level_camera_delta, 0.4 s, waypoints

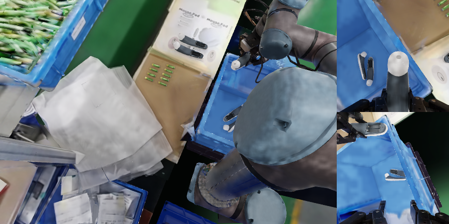R 546 658 394, -35 90 -26, 64 44 63, 42. L 303 728 427, -6 100 -2, -55 -1 84, 33. Camera 903, -1 96 27, 100 1 0

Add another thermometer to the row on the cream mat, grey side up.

R500500500500500500499 L387514665499570505467
